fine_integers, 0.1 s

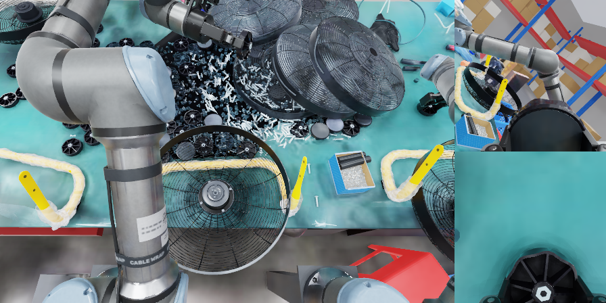R 662 -826 15, 12 0 -99, -1 -100 0, 64. L 592 -50 378, -52 -85 1, -61 38 70, 65. Camera 86 -5 819, 42 0 -91, 0 -100 0
66230,-82555,1477,-31336,234,-1958,6390,59247,-5010,37811,12247,-9782,1943,6533

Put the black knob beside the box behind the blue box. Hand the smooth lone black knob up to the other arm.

66128,-82551,1510,-31344,235,-1813,8745,59248,-5010,37811,12247,-9783,1943,2522
